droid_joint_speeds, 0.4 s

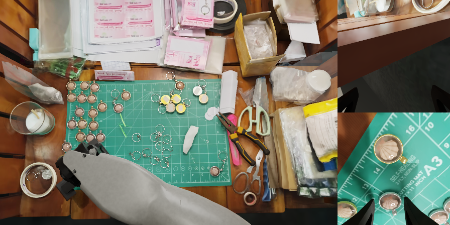R joints -46 -39 80 100 33 -22 76, 463 -77 16, 1 0 -100, 78 63 1, 36. L joints -38 18 -1 -138 -78 13 45, 365 232 146, 79 -3 -62, -62 2 -79, 89. Camera 442 -233 744, 21 -2 -98, -2 -100 2

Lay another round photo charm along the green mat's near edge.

[0.01, 0.00, 0.00, -0.01, 0.00, 0.01, -0.01, 0.61, 0.00, 0.00, 0.00, 0.00, 0.00, 0.00, 0.00, 0.01]
